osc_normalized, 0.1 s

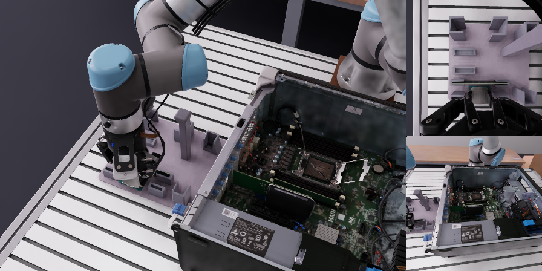R 504 -387 32, 0 0 -100, -1 100 0, 39. Camera 950 -21 828, -58 -27 -77, -41 91 0

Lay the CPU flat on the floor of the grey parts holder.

[0.000, 0.001, -0.005, 0.000, 0.000, 0.000, 0.36]
